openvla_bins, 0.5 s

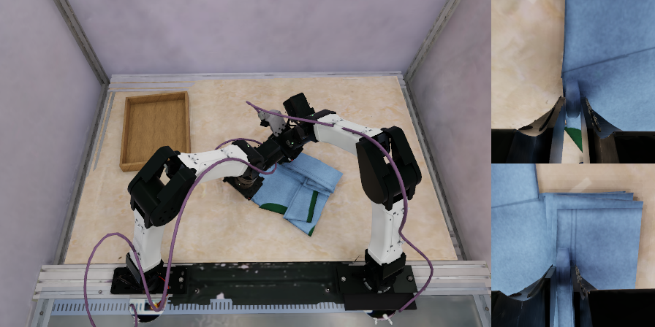R 112 -17 1058, -47 27 84, 58 -62 53, 12. L 10 93 1023, -13 28 95, 64 -71 30, 12. Camera 949, -2 -50 -86

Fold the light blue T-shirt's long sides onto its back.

139 80 99 106 125 161 0 111 109 131 128 140 150 0
